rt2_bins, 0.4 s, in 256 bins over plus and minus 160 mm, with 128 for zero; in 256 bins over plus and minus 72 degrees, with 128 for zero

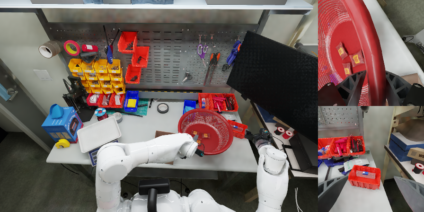R 397 -638 260, 84 -28 -47, -32 -95 0, 77. L 327 -238 227, 40 -34 -85, -63 57 -53, 23. Camera -126 -18 1120, 67 -3 -74, -6 -100 -2

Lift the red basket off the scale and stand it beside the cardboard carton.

0 128 128 128 128 128 128 0 127 117 61 128 127 125 255
